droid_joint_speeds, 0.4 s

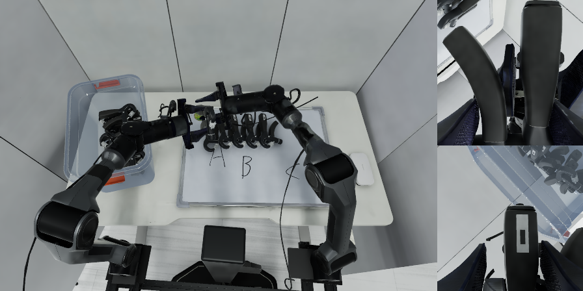R joints 27 119 -104 76 61 35, 398 76 292, 5 95 -30, -64 -20 -75, 46. L joints -13 85 -58 -88 42 -28, 356 62 301, 48 -82 -31, 69 14 71, 57. Camera -89 6 961, 47 2 -88, 3 -100 -1

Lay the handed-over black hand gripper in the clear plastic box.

[-0.08, -0.07, 0.07, -0.03, 0.04, -0.04, 0.53, 0.19, -0.09, 0.00, 0.24, 0.15, -0.14, 0.85]
